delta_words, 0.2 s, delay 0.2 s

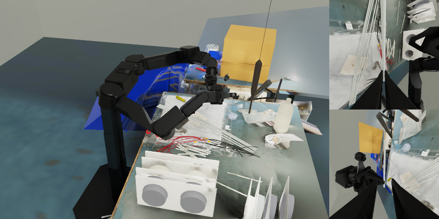R 308 888 1454, 33 43 84, 3 89 -46, 32. L 270 922 1538, -11 77 -63, -26 -64 -73, 4. Base. Camera 1176, 0 56 83, 100 0 0

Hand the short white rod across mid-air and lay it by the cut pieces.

R right 1 down 4 away 7 tipaway 1 close 1 L left 2 up 5 near 4 tipnear 1 ccw 1 close 4 B500500500
